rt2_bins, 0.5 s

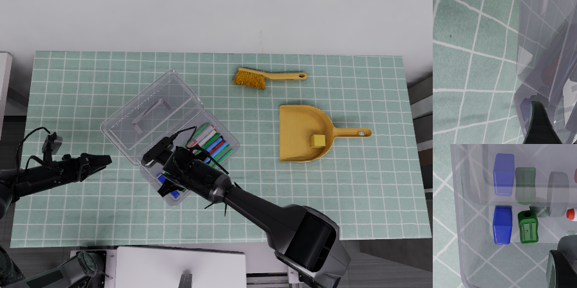R 227 50 96, 2 2 -100, 67 -74 -1, 21. L 263 258 107, 33 -73 -59, 20 -56 80, 34. Camera 147 12 868, 21 -6 -98, -1 -100 6

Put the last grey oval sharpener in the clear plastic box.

0 127 128 127 127 129 129 255 141 138 122 128 114 133 167
